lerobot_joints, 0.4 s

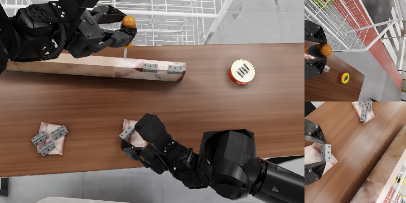R joints -19 -56 58 -131 -67 45 -29, 342 -77 80, 47 42 -78, 68 -74 1, 40. L joints -57 31 -46 -109 68 67 2, 528 -62 334, 42 -70 -57, -86 -52 0, 30. Camera 154 3 976, 30 -15 -94, -7 -99 14
{"right_j1.pos": -19.0, "right_j2.pos": -55.6, "right_j3.pos": 57.8, "right_j4.pos": -130.6, "right_j5.pos": -66.9, "right_j6.pos": 44.9, "right_j7.pos": -29.5, "right_grip.pos": 40, "left_j1.pos": -56.7, "left_j2.pos": 31.0, "left_j3.pos": -46.0, "left_j4.pos": -108.7, "left_j5.pos": 68.1, "left_j6.pos": 66.8, "left_j7.pos": 1.6, "left_grip.pos": 31}

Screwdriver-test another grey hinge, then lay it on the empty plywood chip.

{"right_j1.pos": -18.6, "right_j2.pos": -55.5, "right_j3.pos": 58.2, "right_j4.pos": -130.1, "right_j5.pos": -66.5, "right_j6.pos": 44.5, "right_j7.pos": -29.1, "right_grip.pos": 31, "left_j1.pos": -56.7, "left_j2.pos": 31.0, "left_j3.pos": -46.0, "left_j4.pos": -108.7, "left_j5.pos": 68.1, "left_j6.pos": 66.8, "left_j7.pos": 1.6, "left_grip.pos": 16}
